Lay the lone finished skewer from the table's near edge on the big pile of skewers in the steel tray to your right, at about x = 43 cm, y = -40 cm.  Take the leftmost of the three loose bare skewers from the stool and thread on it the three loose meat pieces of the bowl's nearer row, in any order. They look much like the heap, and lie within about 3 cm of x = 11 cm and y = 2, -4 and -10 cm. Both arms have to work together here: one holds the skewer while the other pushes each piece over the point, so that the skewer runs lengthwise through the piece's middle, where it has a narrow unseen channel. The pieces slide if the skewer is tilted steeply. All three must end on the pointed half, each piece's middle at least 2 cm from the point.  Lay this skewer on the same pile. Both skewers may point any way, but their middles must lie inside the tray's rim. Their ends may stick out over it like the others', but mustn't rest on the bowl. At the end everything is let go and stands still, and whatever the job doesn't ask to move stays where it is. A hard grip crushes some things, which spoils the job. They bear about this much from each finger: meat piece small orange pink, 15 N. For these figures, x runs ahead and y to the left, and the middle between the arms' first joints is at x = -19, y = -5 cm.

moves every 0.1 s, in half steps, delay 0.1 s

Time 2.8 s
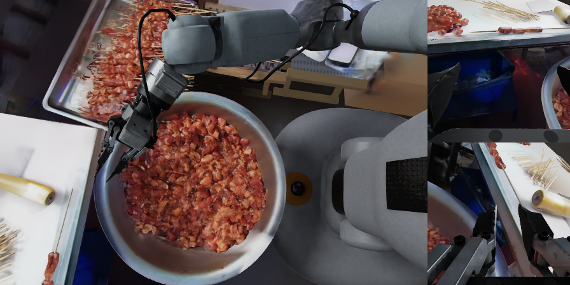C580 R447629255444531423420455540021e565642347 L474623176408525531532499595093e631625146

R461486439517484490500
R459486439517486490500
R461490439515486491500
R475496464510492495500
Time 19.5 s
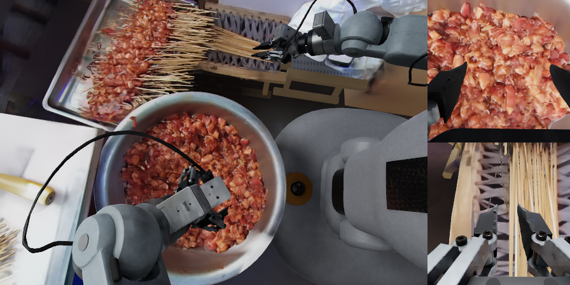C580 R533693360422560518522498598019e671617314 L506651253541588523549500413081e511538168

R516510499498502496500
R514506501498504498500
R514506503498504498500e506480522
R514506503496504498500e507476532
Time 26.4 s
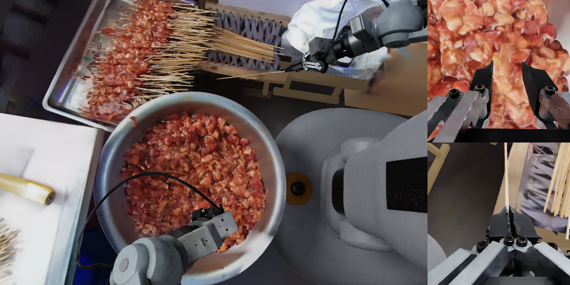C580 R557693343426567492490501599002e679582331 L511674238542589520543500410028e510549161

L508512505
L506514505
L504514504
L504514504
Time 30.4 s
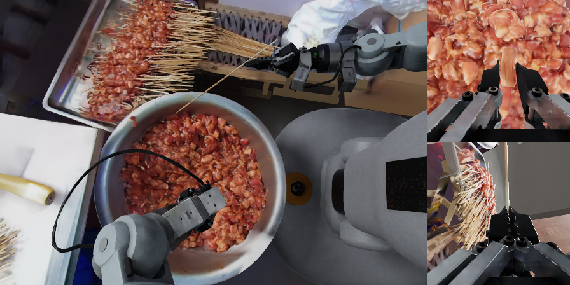C580 R521656329401511496488404524002e675604325 L504666250540588524552499415016e507547168

R462488481532492517499 L454474550500486502500
R462488481531492515499 L456474550500486502500
R477496490517496509499 L456474550500486500500
R492500499 L460476546500488500500
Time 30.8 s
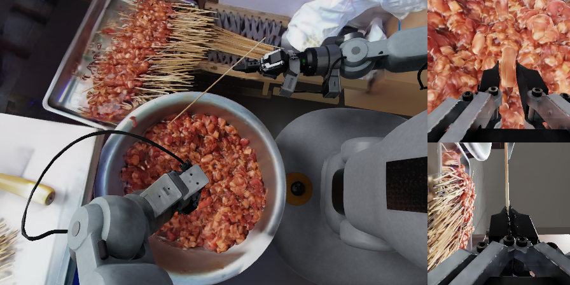C580 R513652325400501491499400501002e670612328 L495660261537589528560500420016e506547173

R500506500e499498508 L472486528500492500500
Re499496508 L478488524500492500500
R502504500 L478488524500492500500
L478486526500494500500
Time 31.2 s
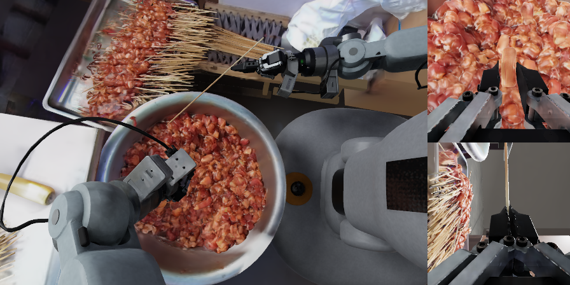C580 R513652325400501491499400500002e670613329 L489657267535589530566500424016e504547177

L482490522500494500500
L485492517
L489494513500496500500
L491496513
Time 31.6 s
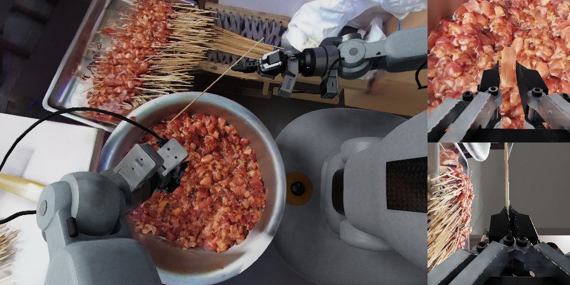C580 R513653325400501491499400500002e670613329 L486655271534589532568500427016e504547180

L491496513500496498500
L491494513e496514502
L491494511500496500500e496514500
L493496507
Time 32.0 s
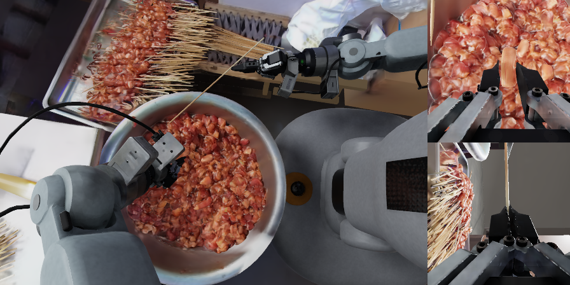C580 R513653325400501491499400500002e670613329 L485654274534588532570499428016e503548181

L494500501
hold
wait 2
L479500508
L459500518500502500500
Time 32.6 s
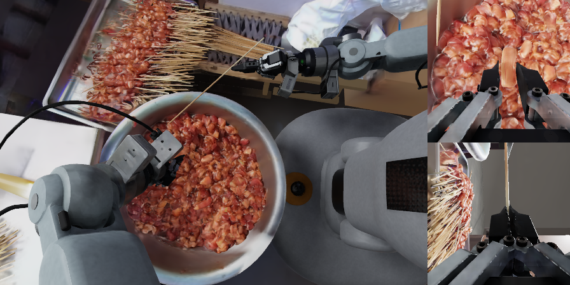C580 R513653325400501491499400500002e670613329 L483653274533588533570500429016e503549182

L452500526
L454500524
L467500517
L477500518
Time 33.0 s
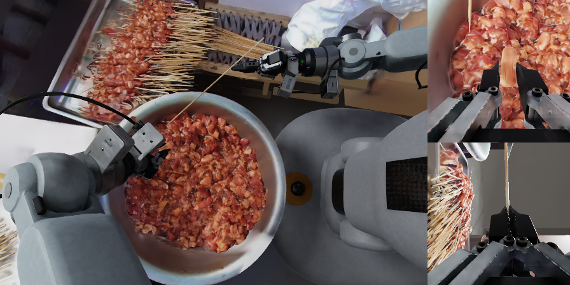C580 R513653325400501491499400500002e670613329 L475654278534589532570500428016e501552188

L484500521500502500500
L488500521e494522521
L489498517e495522512
L491498515
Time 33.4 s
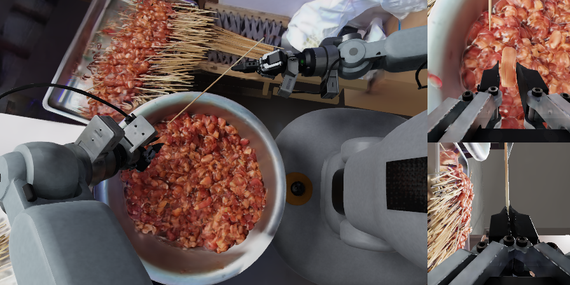C580 R513653325400501491499400500002e670613329 L471654281534589532569500428016e500555192

L491500515
L491500513
L493500513
L497498510
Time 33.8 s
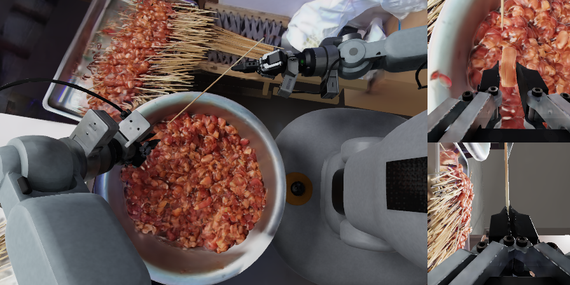C580 R513653325400501491499400500002e670613329 L469654284533589532570500428016e499557195

L501500506
hold
L504500504
L504500504
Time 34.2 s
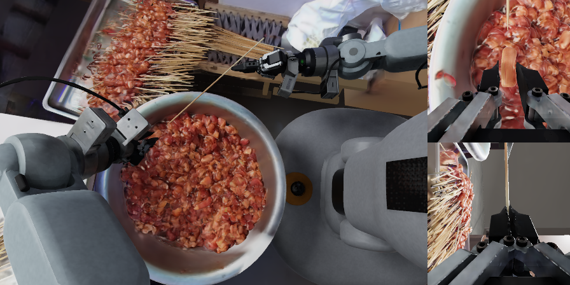C580 R513653325400501491499400500002e670613329 L468654284533589532570500428016e499557196

L504500504
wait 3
L504500502
L506500505
L509500509
L511500511
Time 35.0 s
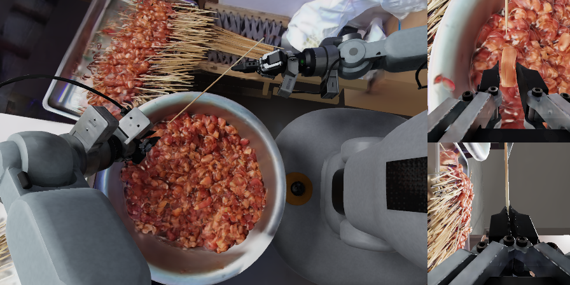C580 R513653325400501491499400500002e670613329 L470654285534589532569500428016e499557196

L513500511
L511498511
L511498513
L511498513
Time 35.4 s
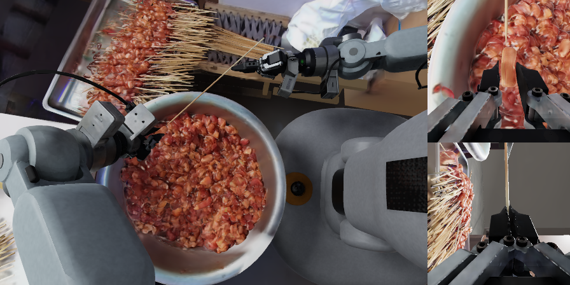C580 R513653325400501491499400500002e670613329 L472654287534588532569500428016e499557197

L511498511e498510496
L511498511e498512496
L513500509
L511500507
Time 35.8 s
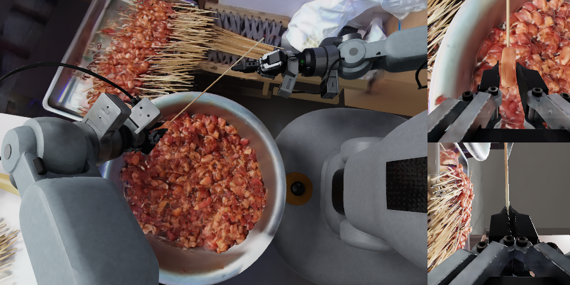C580 R513653325400501491499400500002e670613329 L474654290534588532569500428016e499558197

L511500509
L511500509
L511498511
L511498511
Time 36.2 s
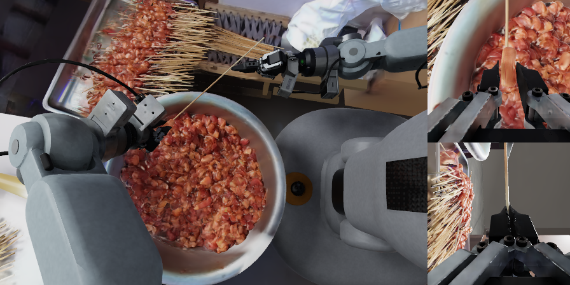C580 R513653325400501491499400500001e670613329 L476654291534588532569500428016e499558197

L511498511e498510500
L511498511e498512498
L513500511
L513500509
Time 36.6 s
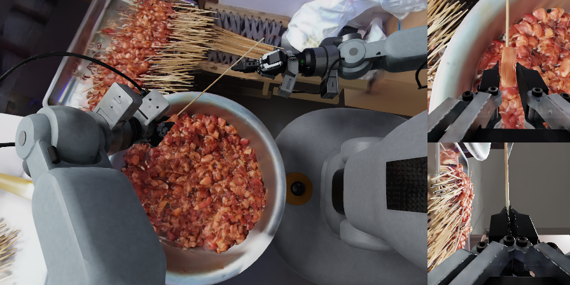C580 R513653326400501491499400500002e670613329 L478653294534589532569500428016e499559197

L513502509
L513500511
L513500513
L515500513
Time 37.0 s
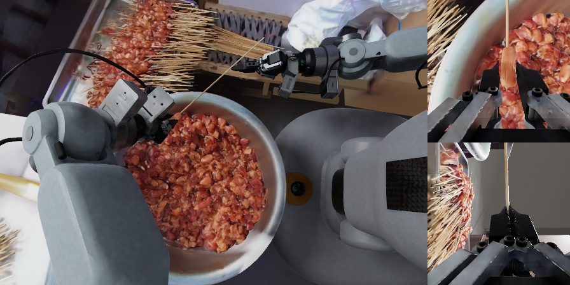C580 R513653326400501491499400500001e670612329 L480654295534589532569500428016e498560197

L515498513e498512500
L513498511e498514500
L508500505
hold
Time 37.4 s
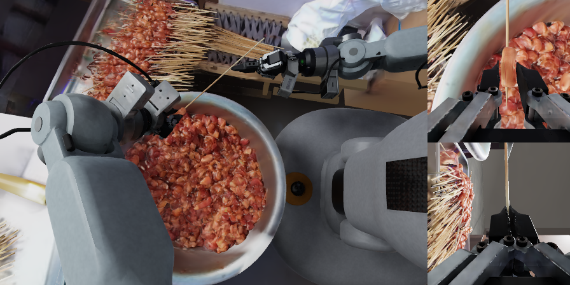C580 R513653326400501491499400500002e670612329 L482653298534588532569500428016e498561198

hold
hold
L500500498500500500514
L500500498500500500511
L500500498500500500508
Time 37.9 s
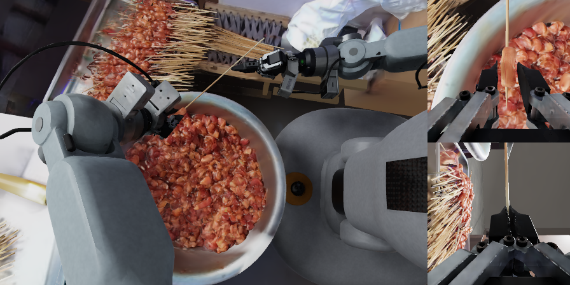C580 R513653325400501491499400500002e670612329 L482653298534588532569500428022e498561198

hold
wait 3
L505474494
L511446489
L526454474
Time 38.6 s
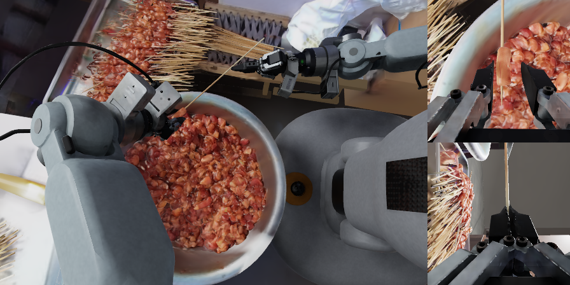C580 R513653325400501491499400500002e670612329 L483651296534588532569499428026e499560195

L545482458
L554506447498504498509
L552516445498506500509
L544528446500508500507
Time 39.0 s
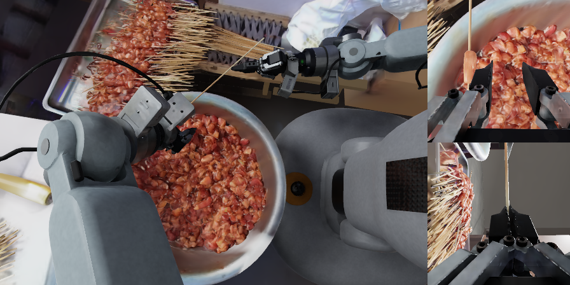C580 R513653325400501491499400500002e670612329 L491647288534588532569500427031e500555185

L542534446500510500500
L540540450500510500500
L540542450500512498500
L538542451498512498500
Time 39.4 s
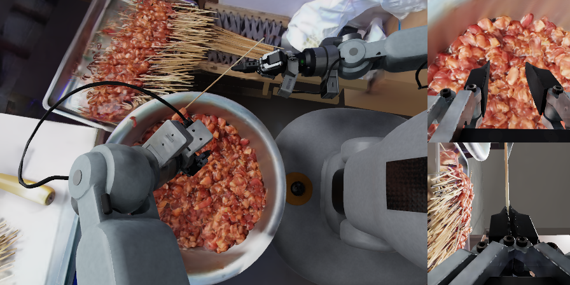C580 R513653325400501491499400500002e670612329 L498654277536589530564500423035e502556176

L536540451498510500500
L538540451500510500500
L538540451500510498500
L526526470500506498500
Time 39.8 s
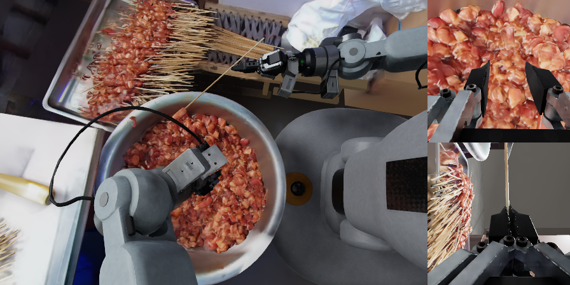C580 R513653325400501491499400500002e670612329 L505662267538589526558500418035e504558170

L520520476500506500500
L518520474500506500500
L520522472500504498500
L516518479500504500500
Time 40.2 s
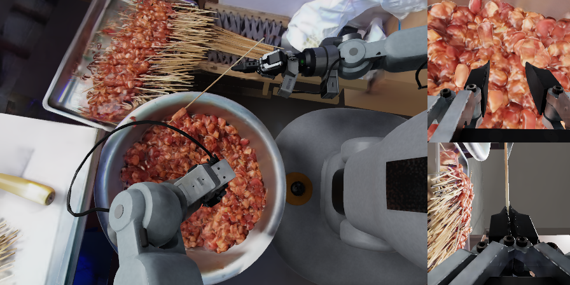C580 R513653325400501491499400500002e670612329 L509666262539589525554499416035e505560166

L515514483
L513512487500504498500
L509510489
L507510489
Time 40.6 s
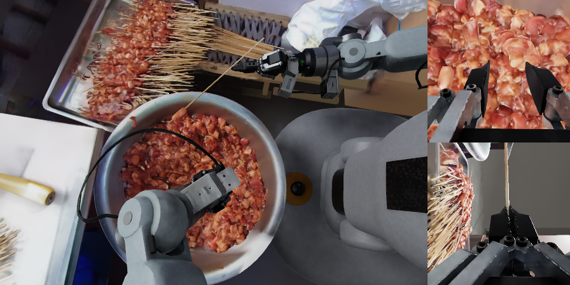C580 R513653325400501491499400500002e670612329 L512669259540589524552499415035e506560164

L507510487500502500500
L509510487
L505508492
L504504498
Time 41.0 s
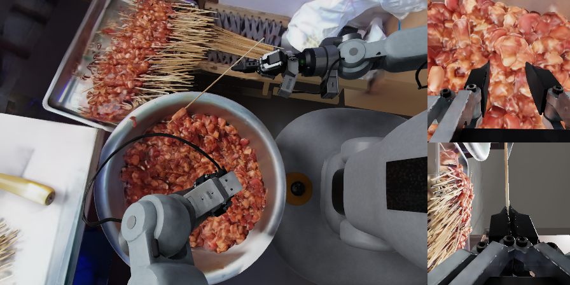C580 R513653325400501491499400500002e670612329 L513670256540589523551499414035e506561163

hold
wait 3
L510516505500502500500
L521528510
L527532510
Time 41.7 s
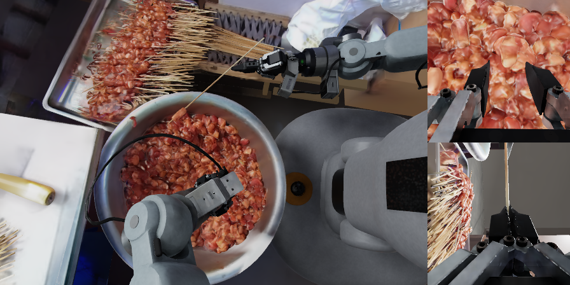C580 R513653325400501491499400500002e670612329 L514672257540589523551500414035e506562164

L521530508
L515528507
L510526505
L504516502500502500495
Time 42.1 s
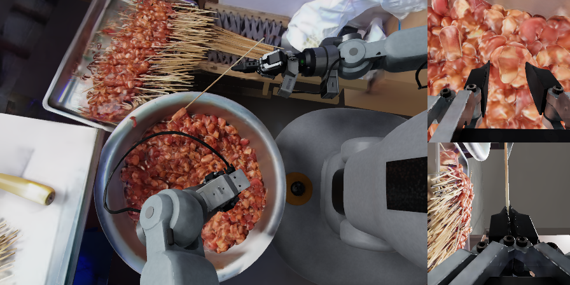C580 R513653325400501491499400500002e670612329 L518678259541588523550500414035e504565166

L498506500500502500495
L496500500500500500495
L498500500500500500495
L498500500500500500495
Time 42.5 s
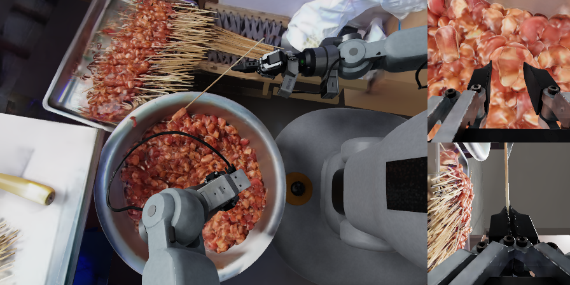C580 R513653325400501491499400500002e670612329 L518680259541588523550500413030e504566166

L498500500500500500495
L500500500500500500495
L500500500500500500495
L500500500500500500495
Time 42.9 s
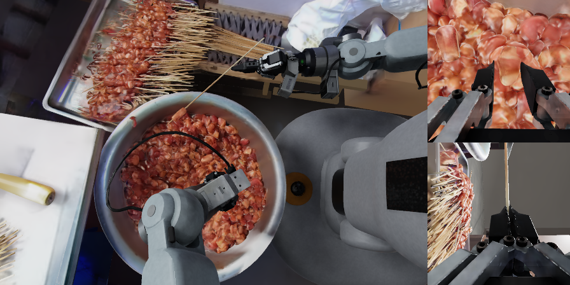C580 R513653325400501491499400500002e670612329 L518680259541588523550500413025e504566166

L500500500500500500495
L500500500500500500495
L500500500500500500508
L494472503
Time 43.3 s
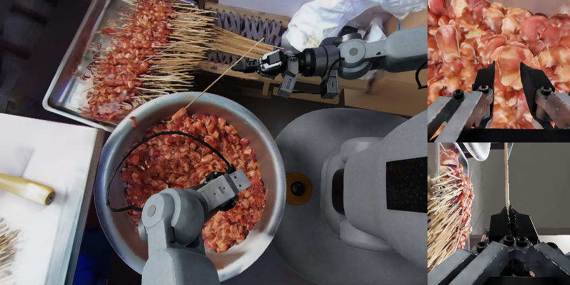C580 R513653325400501491499400500002e670612329 L518680259541588523550500413024e504566166

L488446505
L463444519500494502500
L448460525500490502500
L436472528500490502500
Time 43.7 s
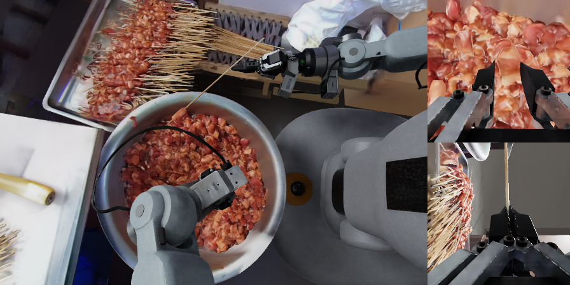C580 R513653325400501491499400500002e670612329 L514671261541588523551499414024e504562167

L434474528500490502500
L434474528500490502500
L434472528502490502500
L434472530502490502500
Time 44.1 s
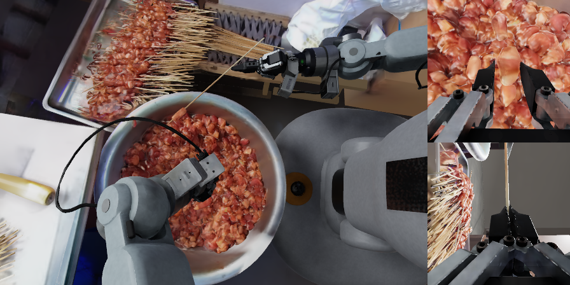C580 R513653325400501491499400500002e670612329 L503666266539588526557499418024e503561171

L434474528500490502500
L436472530500490502500
L434472530500490502500
L434472528500490502500
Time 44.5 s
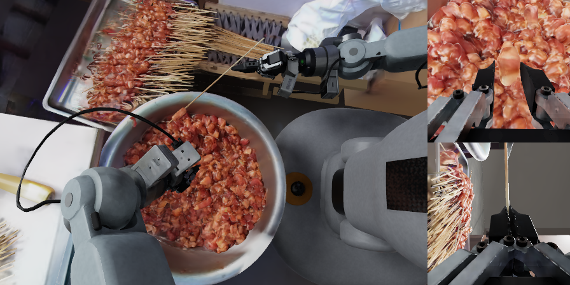C580 R513653325400501491499400500002e670612329 L491662271537588528562499422024e501561176

L434472528502490502500
L438474531502490502500
L446480531500492500500
L462486523
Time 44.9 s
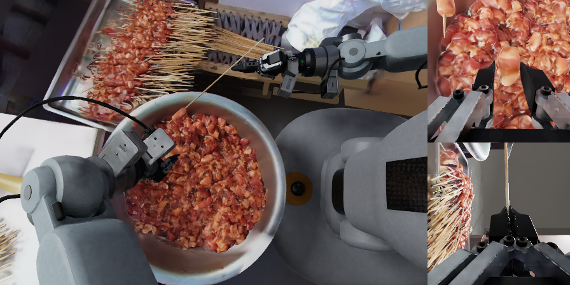C580 R513653325400501491499400500002e670612329 L479657277535589531567499426024e500561183

L470490521
L476492522
L480492524
L484492519e498492522
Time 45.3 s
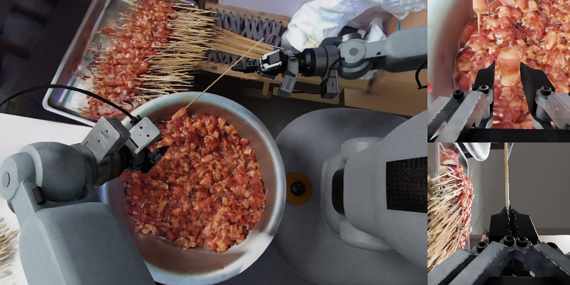C580 R513653325400501491499400500002e670612329 L474655281535589531568499426024e499561189

L485494515e500492518
L485496509500498502500
L487494509
L489494511
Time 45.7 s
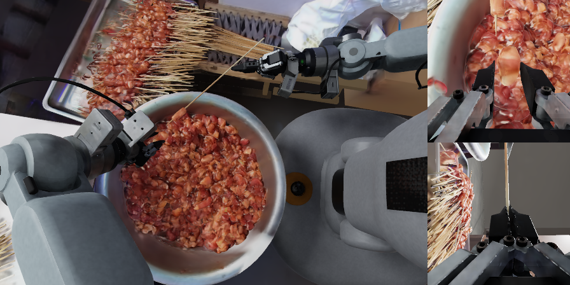C580 R513653325400501491499400500002e670612329 L471654284535588531568499427024e498561193

L489496513
L493498509
L496498504
L500496502
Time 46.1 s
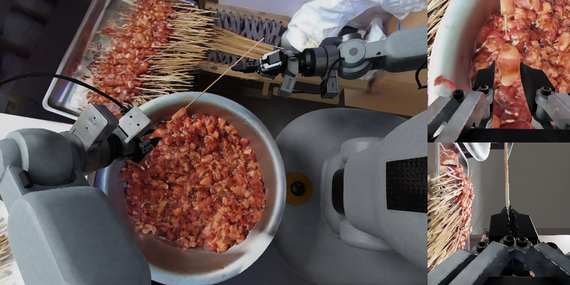C580 R513653325400501491499400500002e670612329 L469654285534589531568499427024e498562195

L500498504
L500498504
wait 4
L502500502
L506500503
L511500507
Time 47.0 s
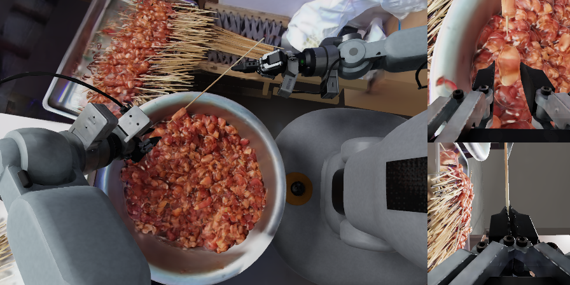C580 R513653325400501491499400500002e670612329 L470653286534589531568499427024e498561195

L511498511
L511498511
L511498511
L513498511
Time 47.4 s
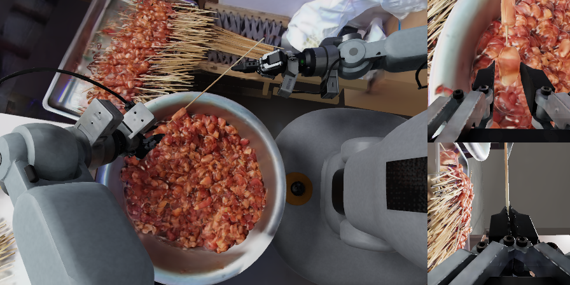C580 R513653325400501491499400500002e670612329 L472654287534588531569499427024e498561195

L511498513
L511498513
L511498511
L511498511
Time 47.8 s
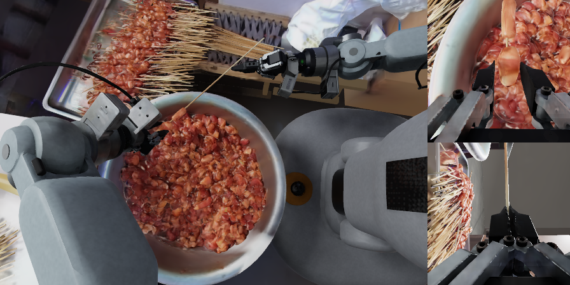C580 R513653325400501491499400500002e670612329 L474654290534588531569499427024e498561196

L513498511
L513498511
L509500507
L507500507
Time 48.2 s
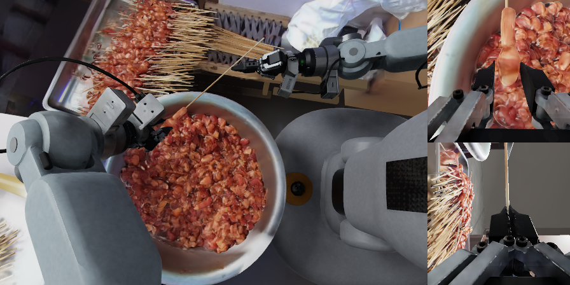C580 R513653325400501491499400500002e670612329 L476653291534588532569499427024e498561196

L509500509
L513498511
L513498513
L513498513
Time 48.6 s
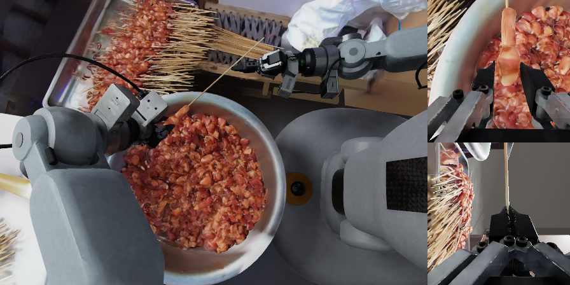C580 R513653326400501491499400500001e670612329 L477654293534589531569499427024e498560197

L513498513
L513498511e500508498
L513500511e498510496
L515500511
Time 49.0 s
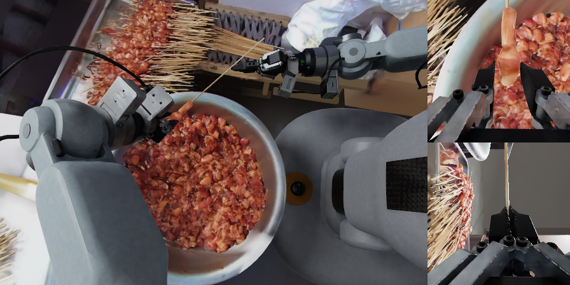C580 R513653326400501491499400500002e670612329 L480653296534589531568500427025e498561198

L513500509
L513502509
L509502507
L504500504
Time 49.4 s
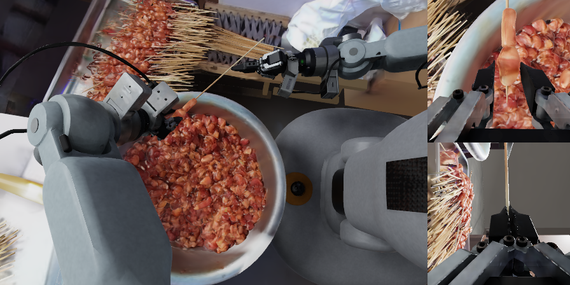C580 R513653325400501491499400500002e670612329 L482653297534589532569499427025e498561198

hold
hold
hold
L502500500500500500514
L502500500500500500512
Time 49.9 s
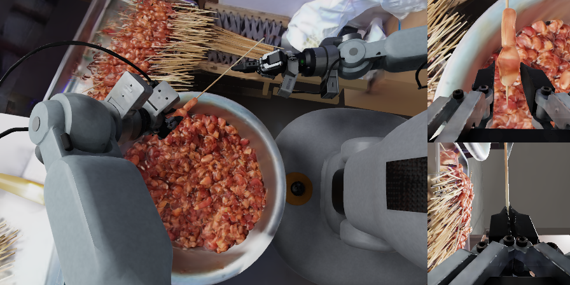C580 R513653325400501491499400500002e670612329 L482653297534589531568499427026e498561198

L500500500500500500508
hold
hold
hold
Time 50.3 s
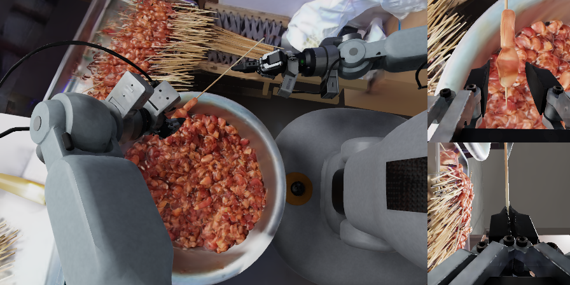C580 R513653325400501491499400500002e670612329 L482653297534588531568499427035e498561198

hold
L504472496
L507446489
L524456472
L542484456
L554508449
